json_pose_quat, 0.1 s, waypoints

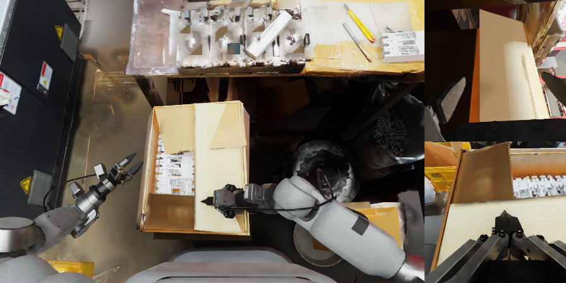R 231 76 -95, 5 75 -65, 100 -7 0, 0. L 389 305 -183, 69 -72 -5, 4 -3 100, 99. Camera 134 4 846, 29 5 -96, 1 -100 -5
{"right": {"position": [0.231, 0.076, -0.095], "rotation": [0.285, -0.665, -0.621, -0.303], "gripper": 0.000}, "left": {"position": [0.389, 0.305, -0.183], "rotation": [0.640, 0.673, 0.270, 0.255], "gripper": 0.099}}

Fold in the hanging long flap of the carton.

{"right": {"rotation": [0.286, -0.664, -0.619, -0.306]}, "left": {"position": [0.418, 0.278, -0.178], "rotation": [0.637, 0.677, 0.260, 0.259], "gripper": 0.100}}
